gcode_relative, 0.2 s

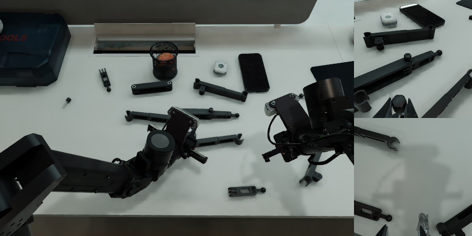R 299 -232 150, 33 15 -93, 45 -89 1, 23. L 371 -22 81, 79 -48 -37, -52 -86 0, 12. Camera 11 -12 724, 52 4 -85, 6 -100 -1

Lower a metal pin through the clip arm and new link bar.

T1 G91 G1 X-10.7 Y-22.6 Z2.5 A1.5 B-2.0 C-13.3 S24.7
T2 G91 G1 X-0.1 Y-0.3 Z-6.1 A0.0 B0.0 C0.0 S0.0
